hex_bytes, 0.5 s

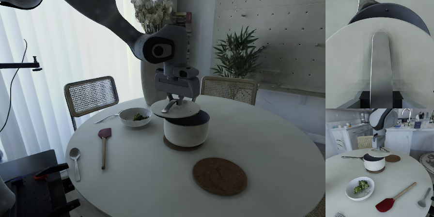R 48 281 749, 1 100 0, 76 -1 -65, 21. Camera 484, 0 38 92, 100 1 0

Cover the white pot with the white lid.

9C284987F800800800FFF
